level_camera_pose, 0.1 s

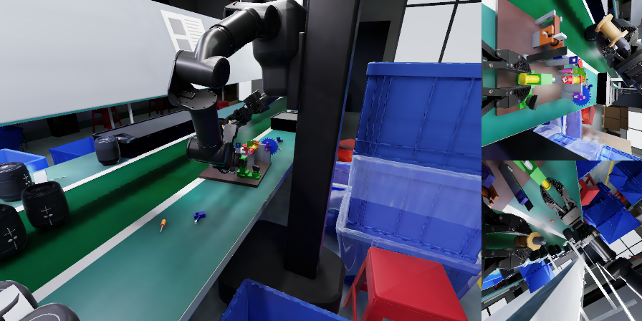R -57 290 1128, -51 16 -85, -55 -81 18, 21. L -4 431 1003, 29 50 82, 94 0 -33, 24. Camera 533, 0 38 92, 100 0 0
R486573532449516415445419518021 L499608501529550582594500467024

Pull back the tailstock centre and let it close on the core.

R486573532449516415444419518000 L499608500529550582594500467000
